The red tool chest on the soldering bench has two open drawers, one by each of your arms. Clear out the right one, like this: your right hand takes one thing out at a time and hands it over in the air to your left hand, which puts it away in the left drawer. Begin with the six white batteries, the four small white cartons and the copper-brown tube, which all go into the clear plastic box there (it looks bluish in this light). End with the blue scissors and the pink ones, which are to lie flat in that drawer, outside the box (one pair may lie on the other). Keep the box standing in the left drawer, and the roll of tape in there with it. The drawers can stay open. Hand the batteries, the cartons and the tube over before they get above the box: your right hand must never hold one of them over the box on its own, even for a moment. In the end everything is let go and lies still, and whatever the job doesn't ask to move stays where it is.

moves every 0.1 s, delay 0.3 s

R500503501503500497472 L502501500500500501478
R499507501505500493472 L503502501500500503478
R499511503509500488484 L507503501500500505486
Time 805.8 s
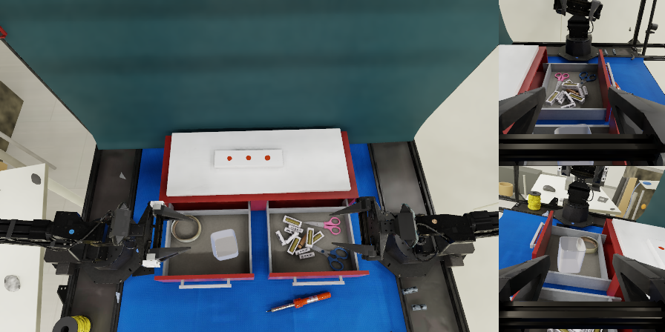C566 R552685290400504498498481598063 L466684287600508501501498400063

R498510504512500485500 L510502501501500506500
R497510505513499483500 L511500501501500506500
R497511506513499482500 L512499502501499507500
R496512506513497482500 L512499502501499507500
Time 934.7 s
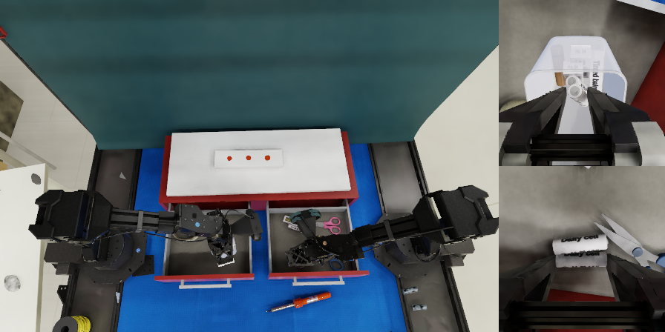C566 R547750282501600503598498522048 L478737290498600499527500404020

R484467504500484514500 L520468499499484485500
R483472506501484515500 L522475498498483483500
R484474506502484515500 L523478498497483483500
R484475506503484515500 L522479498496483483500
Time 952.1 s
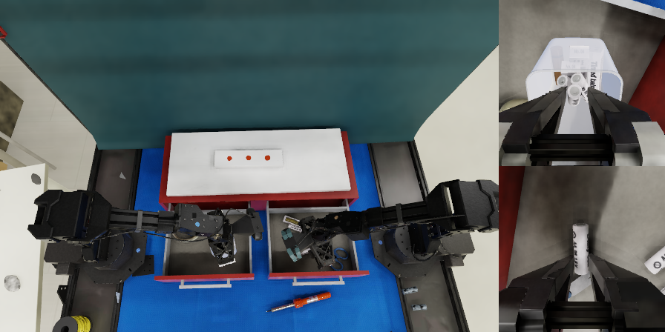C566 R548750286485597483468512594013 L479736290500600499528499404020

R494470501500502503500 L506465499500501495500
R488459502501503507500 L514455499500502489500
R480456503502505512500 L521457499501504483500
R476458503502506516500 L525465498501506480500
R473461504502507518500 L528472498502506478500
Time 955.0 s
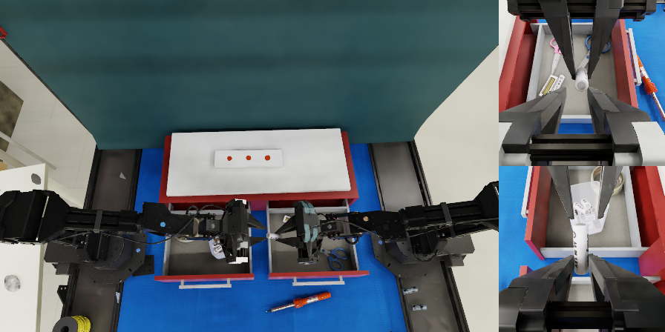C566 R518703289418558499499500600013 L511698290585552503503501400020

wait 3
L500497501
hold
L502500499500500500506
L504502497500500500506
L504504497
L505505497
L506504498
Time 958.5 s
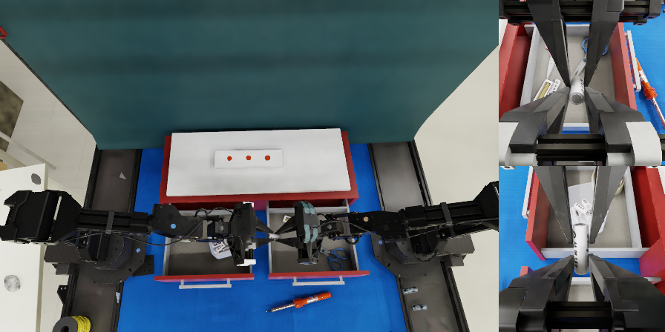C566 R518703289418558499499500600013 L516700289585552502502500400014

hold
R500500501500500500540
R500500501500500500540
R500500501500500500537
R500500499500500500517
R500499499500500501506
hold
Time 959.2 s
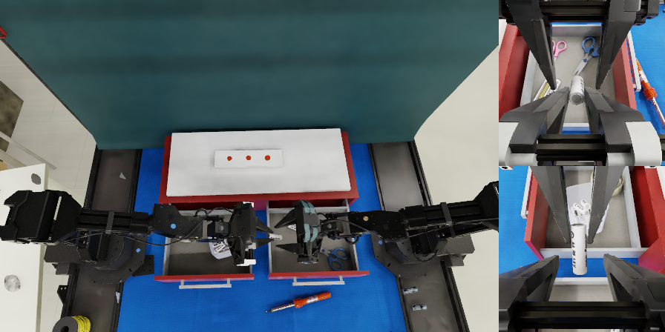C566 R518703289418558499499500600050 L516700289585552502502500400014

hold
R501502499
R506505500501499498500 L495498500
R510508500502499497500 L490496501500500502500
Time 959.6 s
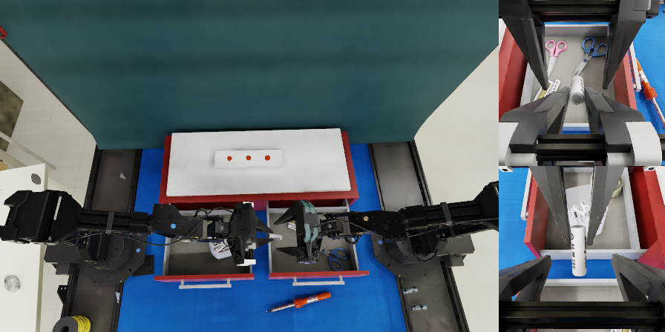C566 R518702289418557499499500600061 L516700289585552502502500400014

R514514503507496492500 L482498502499499509500
R515519506512492488500 L476502502498499516500
R515521507514490485500 L476504503497498519500
R513519509513490485500 L478502504497498519500
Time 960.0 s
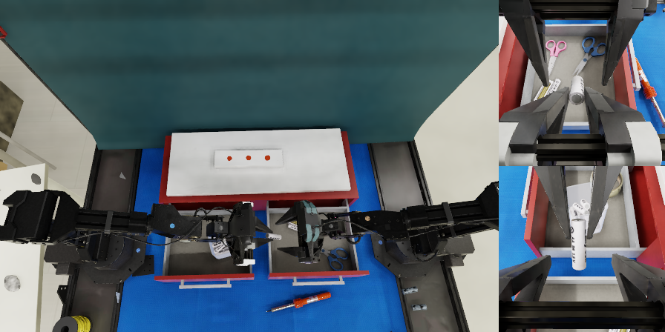C566 R520703289419558499498498600061 L515700289584554502502500400014

R511517510512490484500 L478502505497497519500
R509517510512489484500 L479503505497497519500
R509518509511489484500 L479503504497496520500
R509519509510488483500 L479504504497496520500
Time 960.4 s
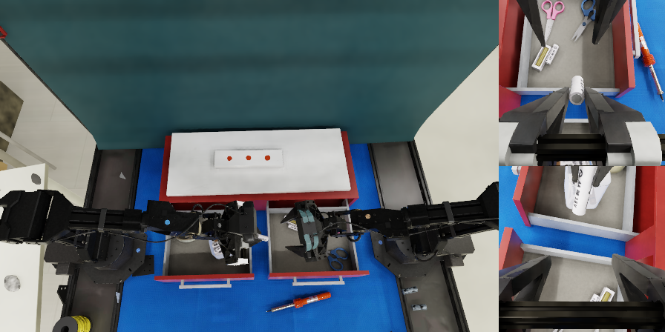C566 R525708291428570500483482597061 L507703289570571501503497400014

R509518509510487483500 L480508504497496521500
R509518510509487483500 L480508505497496521500
R510518510508487483500 L479508505497495521500
R510518510507486483500 L479508505498495521500
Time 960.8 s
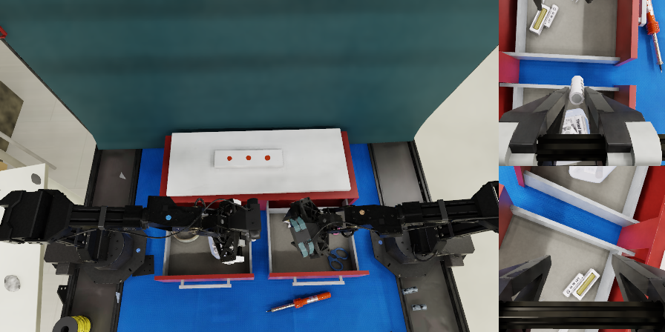C566 R528713294441581502464473589061 L500704289552586499507495400014

R510518509506485483500 L479508504498495521500
R510518508505485484500 L479508504498495521500
R510518509504485484500 L478508504498495521500
R511519509504485483500 L478507504498495521500
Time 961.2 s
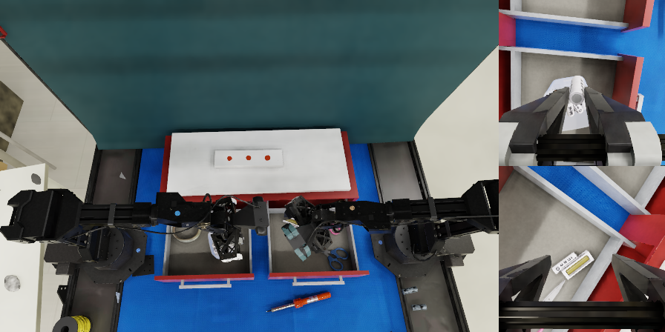C566 R531718297457590502444471577061 L493707290530596498513494401014

R511519509503485483500 L478506504499494521500
R511519508502484483500 L479507504499494521500
R512521509500484483500 L479509505499495521500
R512523509499484483500 L478510505499495522500
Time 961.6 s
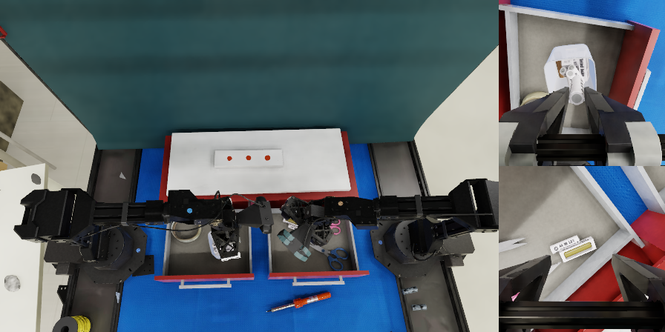C566 R534723300473596502425478562061 L486709290506600496518495402014

R508516506499490489500 L484506504500496515500
R506516503499495493500 L490507502500497509500
R504516502499497496500 L493509501500497505500
R504518502499497496500 L494510501500497504500
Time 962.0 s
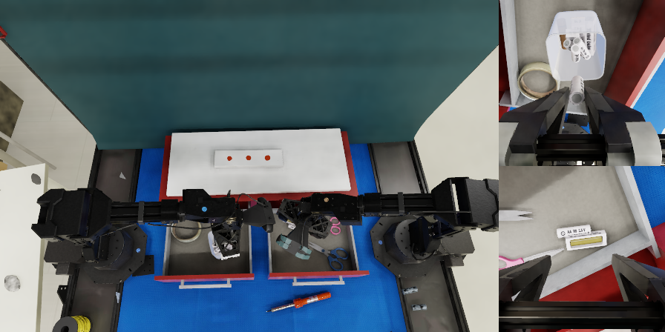C566 R537729303491600500411492545061 L480712291483598493524498403014

R505517502499498496500 L493510502500498505500
R506516500499499496500 L492510502500498505500
R507516500499499496500 L491509502500498505500
R507516500499499496500 L491509502500498505500
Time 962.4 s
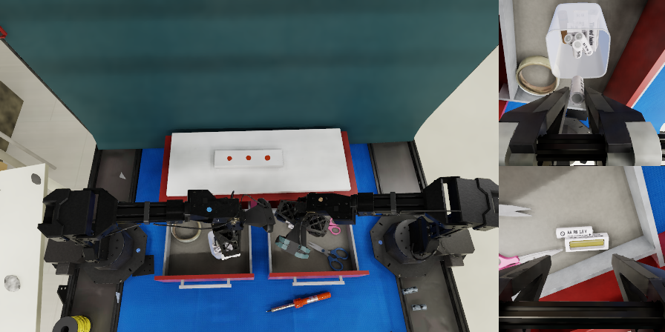C566 R537732304493600500409494541061 L479714291479597493525498403014

R508516500499499496500 L492509502500498504500
R508514500499499496500 L492508501500498504500
R508511500499500496500 L493506501500498503500
R507508500499500496500 L493504501500498503500
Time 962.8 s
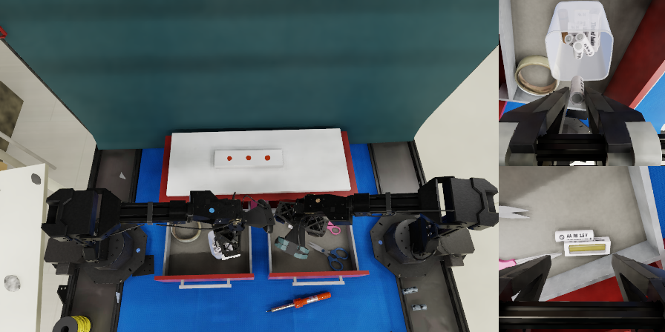C566 R537736304495600500408495539061 L479717291476597493526499403014

R507507500499500497500 L493503501500498503500
R507507500499500497500 L493502502500498503500
R507506500499500497500 L493502501500498503500
R505505500 L494502501
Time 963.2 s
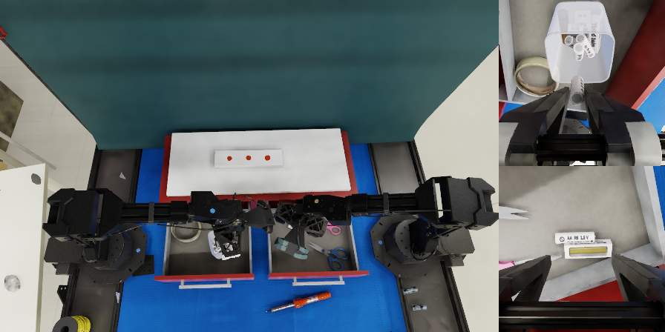C566 R537737304495600500408496539061 L478718291476597492526499403014

R504503499 L496501500
R503502500 L498500500
hold
hold
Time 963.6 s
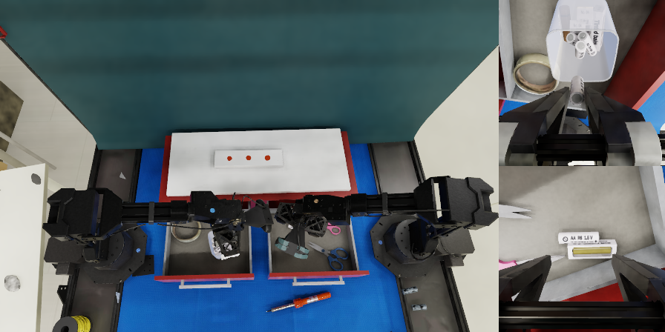C566 R538739304497600499408498539061 L477719291474596492528500404014

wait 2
R500503499 L501502500
R500506499 L501505500500501498500
R500507499 L501506500
R499506499 L501507500
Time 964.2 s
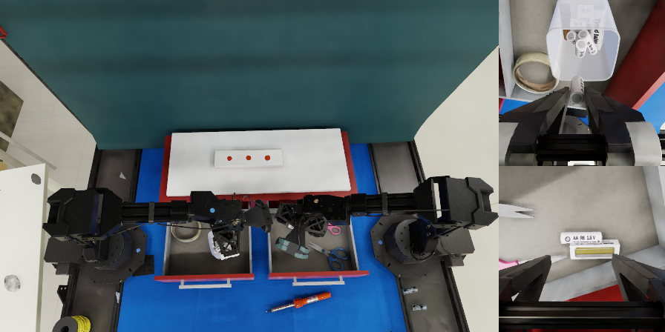C566 R539739304498600499408499539061 L477719291473596492528500404014

R499507500500500500500 L501507500501502498500
R499507499 L501507500
R499507500 L501506500
R499508499 L501507499
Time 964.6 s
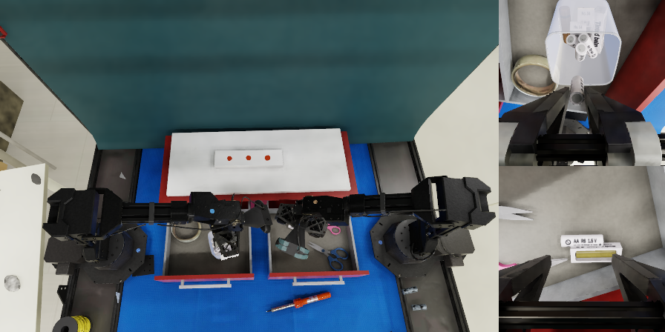C566 R539741304498600499408499539061 L477721291474596492528500404014

R499507500 L501506499
R500507499 L501508499
R499508499 L501509499
R499507500 L500509499
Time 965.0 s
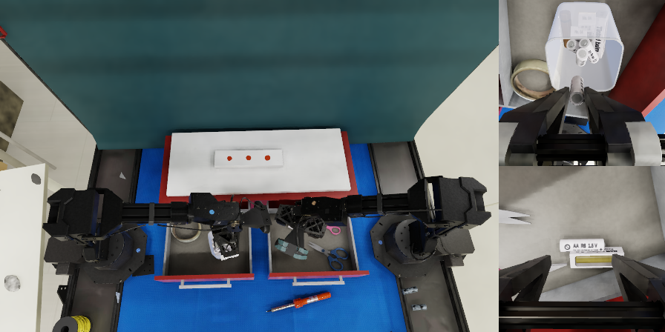C566 R539744304499600499408499539061 L477723292475597492528500404014

R500507499 L500510499
R500507500 L500510499
R499507499 L500509499
R499507500 L501510499
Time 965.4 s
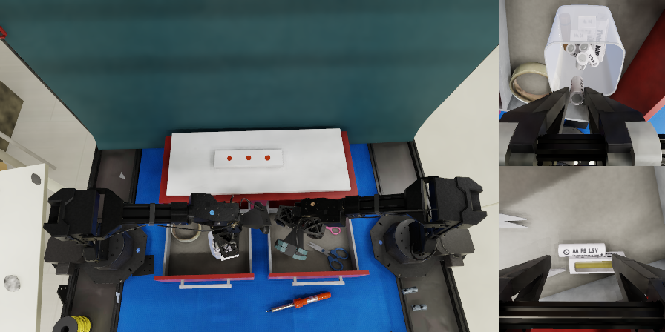C566 R539746304499600499408499539061 L477725292476597493528500404014

R499508500 L501511499
R500507499 L501510499
R500504500 L500509499
L500510499
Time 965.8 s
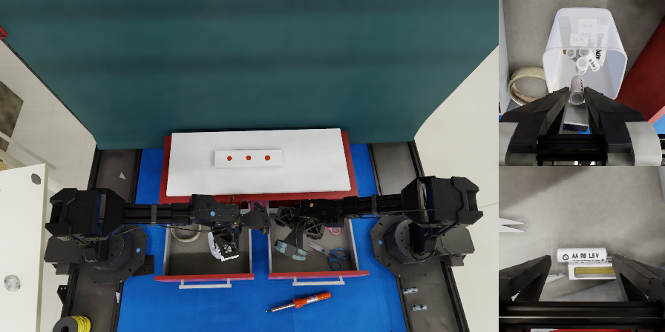C566 R539749304499600499408499539061 L477728292476597493528500404014

L500510499
R500500500 L500500500500500500500
L500500500
hold
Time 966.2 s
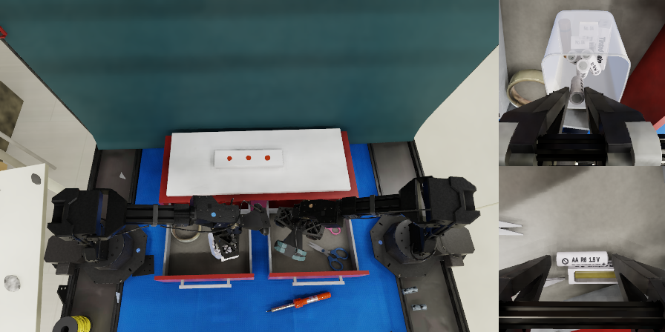C566 R539750304499600499408499539061 L477730292476597493528500404014

hold
hold
R500500500500500500481 L501500500500500500514
R500500500500500500481 L500500500500500500506
R500500500500500500489
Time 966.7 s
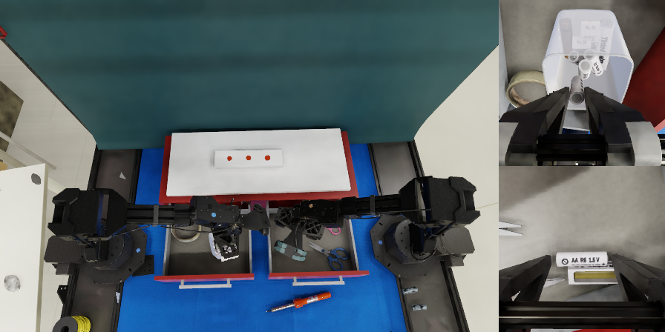C566 R539750304498600499408499539061 L477730292476597493528500404014

R500500500500500500495
R500499500500500500495
R500500500500500500495
R500500500500500500505
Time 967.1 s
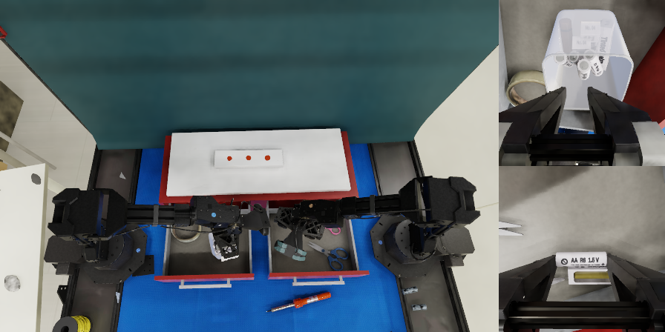C566 R539750304498600499408499539048 L477730292476597493528500404020

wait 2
R500491500 L500490500
R500483500 L500479500
R496471499500504503500 L508475500502494494500
R491460498501507508500 L516474499503489487500
R487460496502511512500 L521478498504485483500
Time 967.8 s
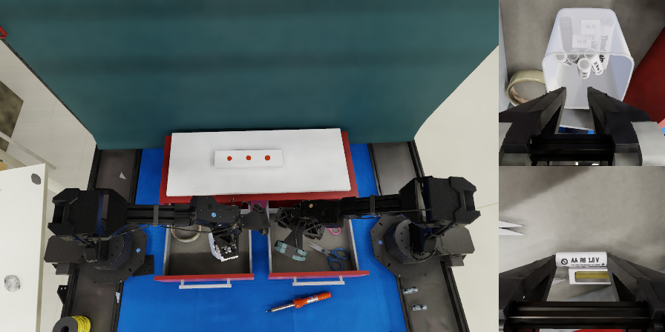C566 R540750304500600498408500539048 L476730292474596493528500404020

R484464494502513514500 L522481498504485482500
R484470492501514515500 L521484497502485482500
R486473491500513515500 L519486496501485483500
R488476492499513515500 L518487495500485484500
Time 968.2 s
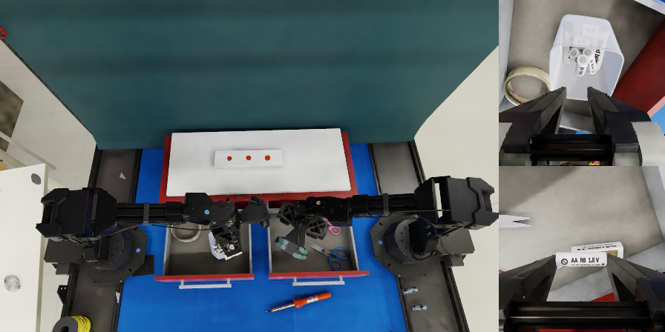C566 R538740303493600499413494548048 L480723292487599494542500409020

R488477492498513514500 L518486495500485483500
R487478492497514514500 L518487494499486483500
R487478491497514515500 L519487493499486483500
R487478491496513515500 L519488493498486483500
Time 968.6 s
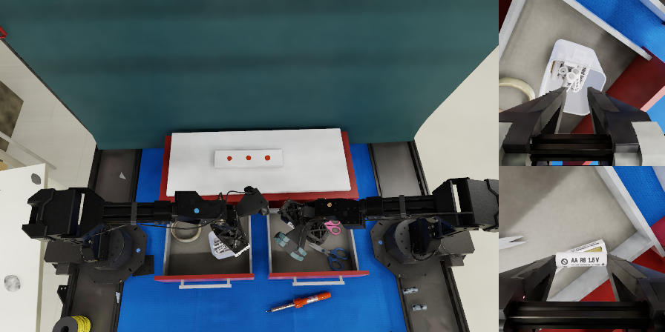C566 R535732301477597501424482563048 L487719293507600496559492420020

R488477491496513515500 L518488493497486484500
R488477491495513515500 L518487494496487483500
R488477491494512515500 L518488494495487483500
R487477492493511515500 L518488494494488483500
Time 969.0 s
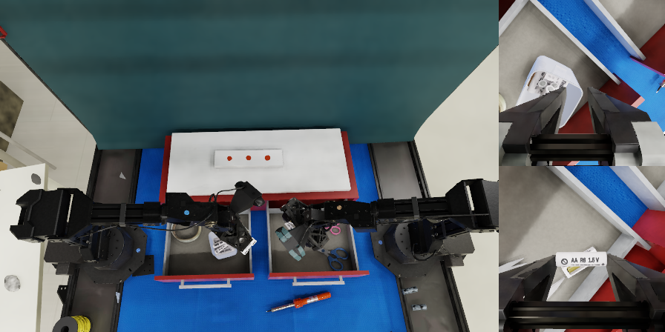C566 R531727299463593502440474576048 L493715292527596498572479434020

R487478491493512515500 L519487493494488483500
R488478491492512515500 L519487493493488483500
R488477490492511515500 L518487493493488484500
R487477491491510515500 L518487493492489484500
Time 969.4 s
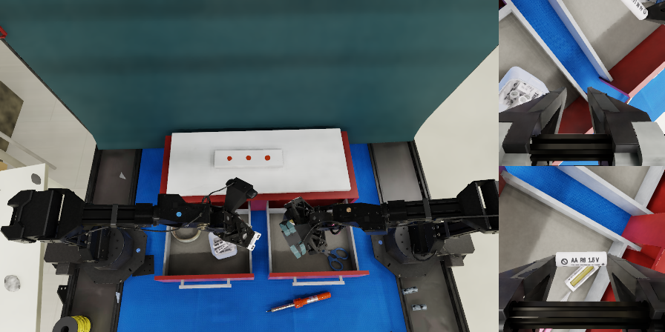C566 R528720296450586502457473586048 L499712292545589500577461449020

R488477492491510515500 L518486493491489483500
R488477492490510515500 L518487494491490483500
R488477491490509515500 L518487493490490483500
R491483493494506510500 L513490493494495488500
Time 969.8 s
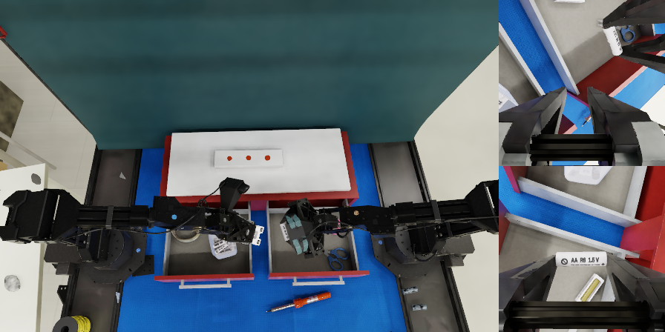C566 R525715294437578502475477594048 L505709291561579501575442468020

R492484494494505510500 L511491493495496489500
R492484493494504510500 L511491493494496490500
R492483493493504510500 L511490493494496489500
R494488495495503507500 L508493494496498493500
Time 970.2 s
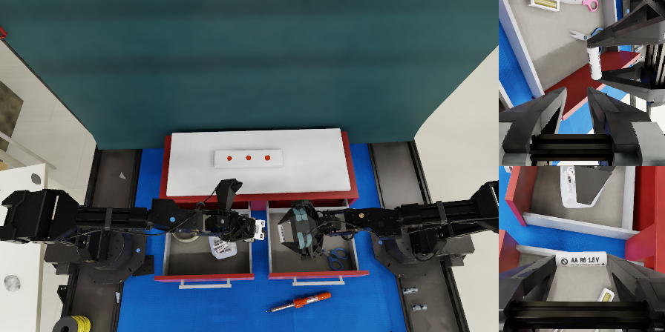C566 R522710292428570501488486598048 L510706291573568503567428484020

R494489495495503506500 L507494494497499494500
R494488495495503507500 L508494494496498493500
R494486494495503507500 L509494493495498492500
R494486494495503508500 L509495493495498493500
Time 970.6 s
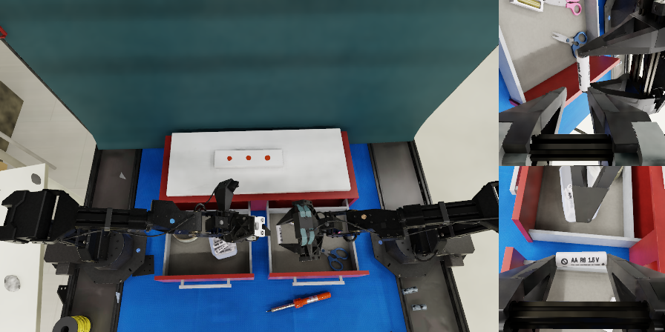C566 R520707291423564500494492599048 L513703291580561503561421493020

R495488495496502507500 L508498494496498494500
R496490496498500505500 L505501493498500497500
R497492497499499503500 L503502493
R498494497 L502502494
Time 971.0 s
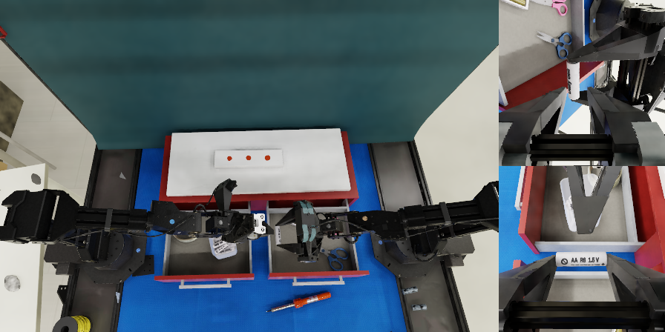C566 R519705290420560500499499600048 L515701291584554504554416501020

R497493498 L502502494
R497493498 L502502494
R498494499 L502502495
R498495499 L502501497
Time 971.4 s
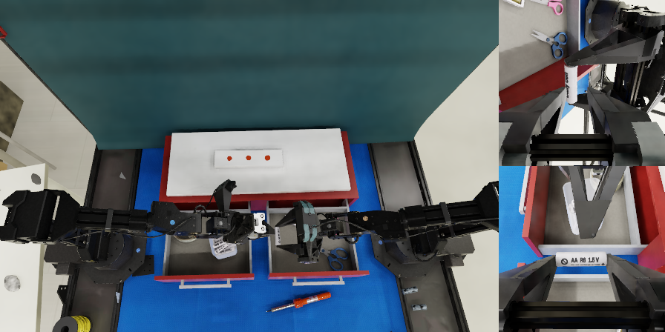C566 R519704289419559499499500600048 L516701291585552504552415503020

R498496499
R498497499
R498497499 L501498500
R499498499 L501498500
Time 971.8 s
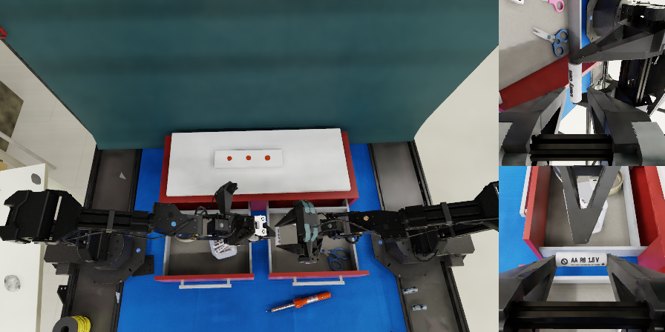C566 R519703289418558499499500600048 L516701289585552503552415502020

L501498500
hold
hold
hold
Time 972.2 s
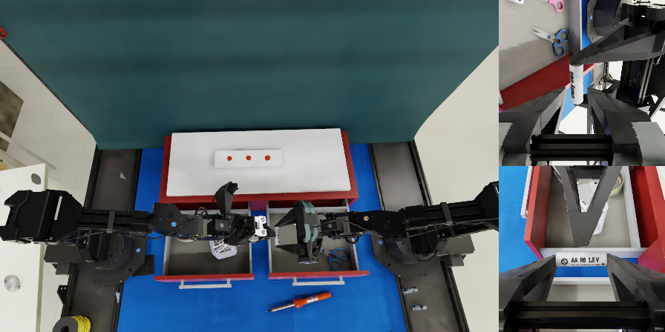C566 R518703289418557499499500600048 L516702289585552503552415501020

L503500500500499499513
L505502500500500499513
L505501500501500500508
L506502499
L507503500
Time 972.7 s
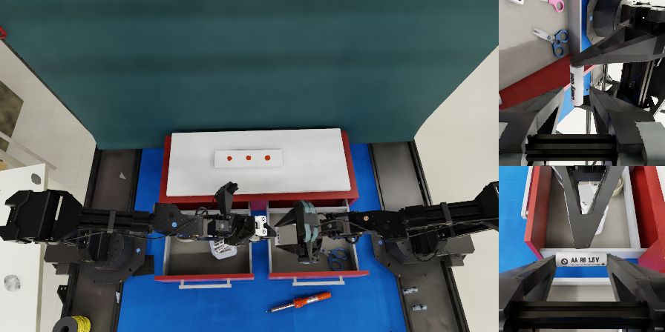C566 R518703289418557499499500600048 L516702289585552503552415502028

L505503499
L506502500
L507503499
L506502499500501499500
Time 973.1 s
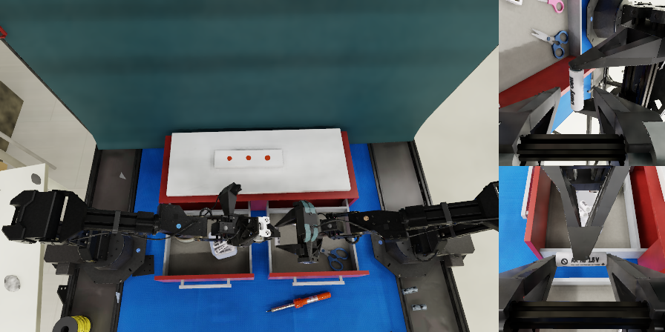C566 R518703289418557499499500600048 L518703289585553503553415501032

L503500499
L502498500
L501498501
L501498501
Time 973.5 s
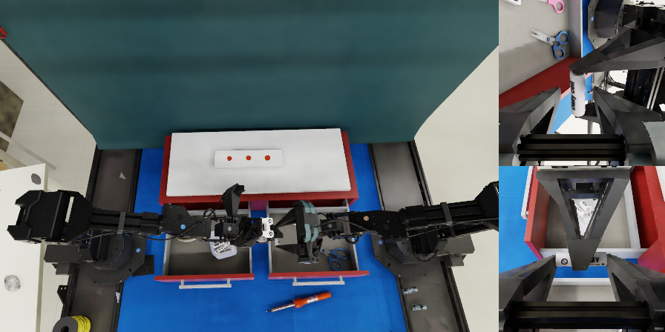C566 R518703289418557499499500600048 L520704289585552503552415501032

L500499502
hold
hold
hold
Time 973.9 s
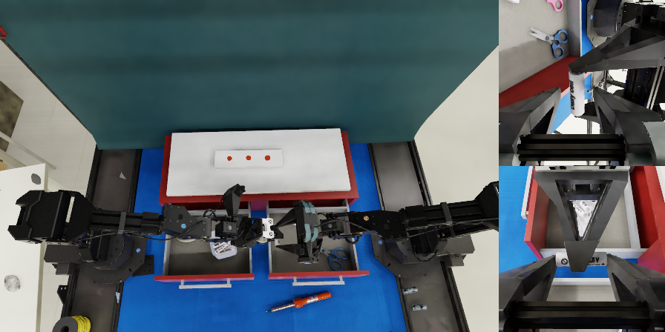C566 R518703289418557499499500600048 L521704289585552502552415501032

hold
hold
hold
hold
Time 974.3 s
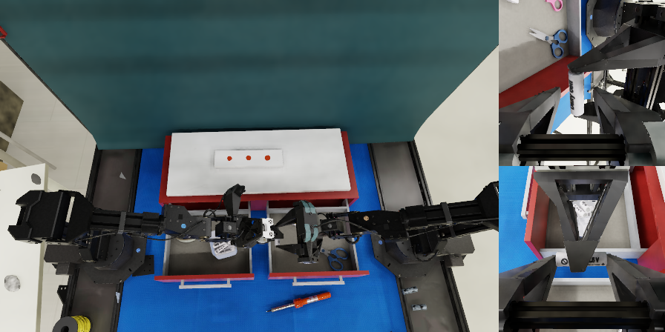C566 R518703289418557499499500600048 L521704289585552502552415501032

L500499501500500500477
L500499501500500500477
L500499501500500500487
hold
hold
